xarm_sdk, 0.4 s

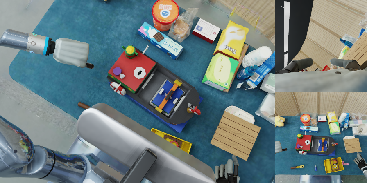R 340 -333 142, 85 37 38, 50 -32 -80, 38, tips -16 99 121, -28 133 136, -31 81 85, -49 78 81, -63 79 64. L 303 325 241, -16 -6 -98, 33 -94 0, 35, tips 16 96 122, 36 128 135, 29 80 71, 47 78 67, 63 84 55. Camera 216 14 1083, 14 10 -99, 58 -82 0
right.set_servo_cartesian([339.6, -333.3, 142.2, -64.4, -27.4, -78.7])
right.set_gripper_position(336)
right.move_thumb(-15.6, 99.0, 120.5)
right.move_index(-28.2, 132.8, 136.0)
right.move_middle(-31.0, 81.3, 84.9)
right.move_ring(-49.3, 78.1, 81.0)
right.move_little(-63.0, 79.4, 64.2)
left.set_servo_cartesian([303.1, 325.3, 241.3, 179.8, 10.0, 19.3])
left.set_gripper_position(316)
left.move_thumb(16.2, 96.4, 121.7)
left.move_index(35.8, 127.7, 135.5)
left.move_middle(29.4, 80.2, 71.4)
left.move_ring(47.4, 78.3, 66.7)
left.move_little(62.7, 83.8, 54.8)

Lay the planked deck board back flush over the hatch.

right.set_servo_cartesian([338.7, -332.9, 115.8, -73.6, -16.1, -85.7])
right.set_gripper_position(281)
right.move_thumb(-15.5, 99.3, 120.1)
right.move_index(-28.1, 130.2, 135.5)
right.move_ring(-49.3, 78.2, 81.1)
left.set_servo_cartesian([303.1, 325.3, 241.4, 179.8, 10.0, 19.3])
left.set_gripper_position(378)
left.move_index(35.8, 127.0, 135.3)
